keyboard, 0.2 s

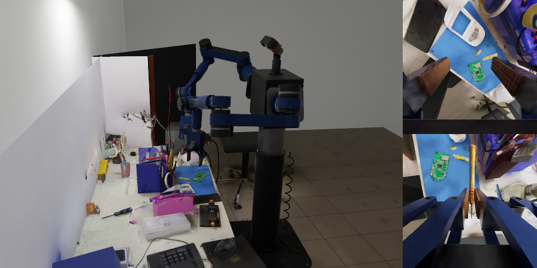R -101 792 1952, -14 88 -46, -99 -10 10, 9. L -35 776 1701, -6 99 9, -79 -10 60, 67. Camera 918, 0 34 94, 100 0 0

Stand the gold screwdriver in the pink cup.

R> a24 r40 w27 k1 q2 j11 x9 L> z2
